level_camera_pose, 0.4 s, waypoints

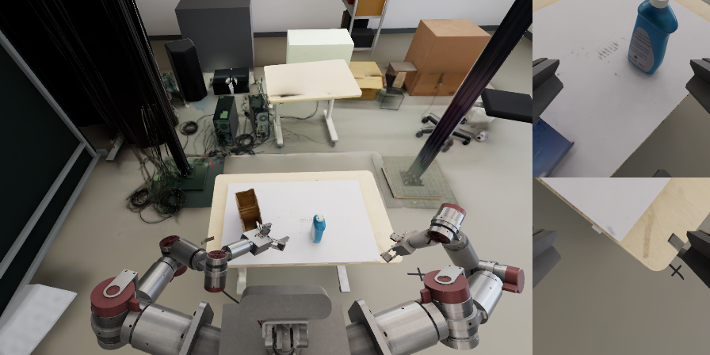R 492 1031 436, 0 96 29, 76 -19 62, 82. L 32 964 485, 57 61 55, 73 -7 -68, 82. Camera 1216, -2 78 63, 100 2 0
R623758359500596529576481562082 L508741371557561555573493432082

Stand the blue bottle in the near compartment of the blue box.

L545750386569547555562500422082
